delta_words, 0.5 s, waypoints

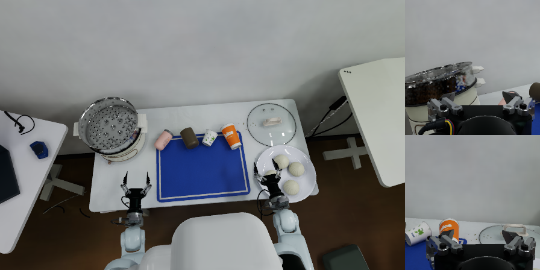R 277 1157 396, -20 14 97, 98 0 20, 90. L -321 1129 334, -6 6 100, 98 21 5, 90. Camera 1313, -1 91 42, 100 1 0

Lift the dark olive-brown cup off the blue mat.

R left 51 down 25 away 20 tipnear 13 ccw 6 tipleft 1 L right 0 tipaway 0
